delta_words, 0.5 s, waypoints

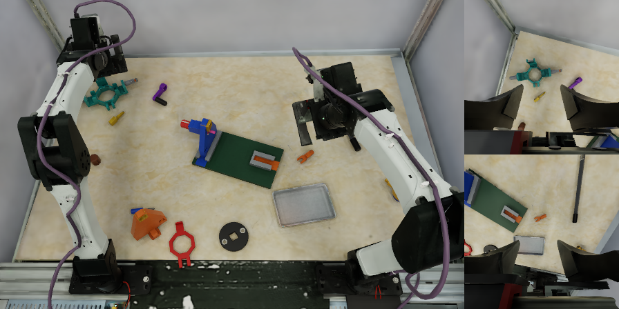R 186 772 482, -13 86 49, 97 0 26, 86. L -402 791 733, -24 65 73, 96 5 27, 85. Camera 953, -3 87 49, 100 4 0

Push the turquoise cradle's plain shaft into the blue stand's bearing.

R right 0 L left 57 down 74 away 38 tipnear 3 ccw 8 tipright 4 open 1
